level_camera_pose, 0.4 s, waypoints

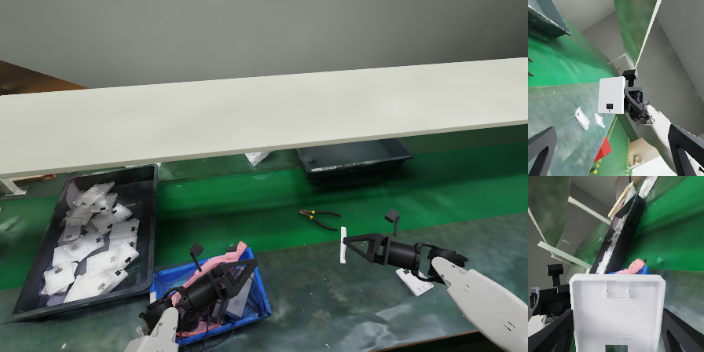R 214 587 357, -91 14 39, 31 85 42, 67. L -35 567 288, 84 -10 53, 19 -86 -47, 89. Base. Camera 808, 0 70 71, 100 0 0
R554647339409514539531585542067 L491642322584490553519414453089 B500500500

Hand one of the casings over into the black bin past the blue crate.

R539642338407496538514589543026 L496641323590483541503410457089
